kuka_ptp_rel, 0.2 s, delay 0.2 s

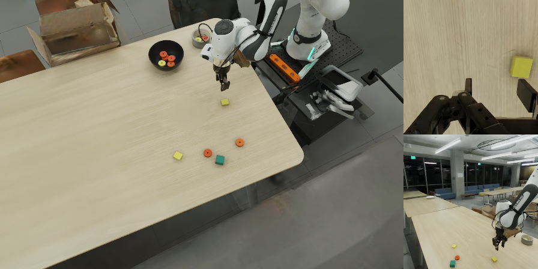R joints -3 11 1 -143 2 154 10, 471 -11 80, -2 1 -100, 23 97 1, 55. Camera 1014 682 1303, -25 -38 -89, -85 53 0

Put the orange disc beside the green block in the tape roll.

PTP_REL {A1 4.41, A2 3.66, A3 0.86, A4 4.74, A5 -0.96, A6 -1.11, A7 5.99}
GRIP(54.0)
